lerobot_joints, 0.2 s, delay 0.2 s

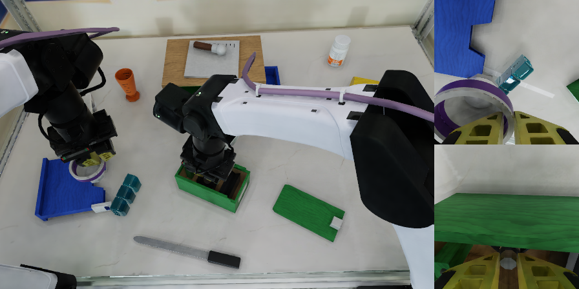R joints 55 125 99 -58 -1 82, 252 62 46, 5 11 -99, -44 -89 -12, 12. L joints -11 85 71 -75 0 -35, 246 253 140, 1 0 -100, 42 -91 0, 6. Camera -41 14 619, 54 4 -84, -1 -100 -5
{"right_j1.pos": 55.1, "right_j2.pos": 124.7, "right_j3.pos": 99.1, "right_j4.pos": -58.0, "right_j5.pos": -1.2, "right_j6.pos": 82.1, "right_grip.pos": 13, "left_j1.pos": -11.3, "left_j2.pos": 84.9, "left_j3.pos": 70.6, "left_j4.pos": -75.0, "left_j5.pos": 0.1, "left_j6.pos": -35.4, "left_grip.pos": 7}

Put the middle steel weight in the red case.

{"right_j1.pos": 54.2, "right_j2.pos": 119.7, "right_j3.pos": 106.4, "right_j4.pos": -69.9, "right_j5.pos": -0.5, "right_j6.pos": 87.0, "right_grip.pos": 0, "left_j1.pos": -11.3, "left_j2.pos": 84.9, "left_j3.pos": 70.6, "left_j4.pos": -75.0, "left_j5.pos": 0.1, "left_j6.pos": -35.4, "left_grip.pos": 0}
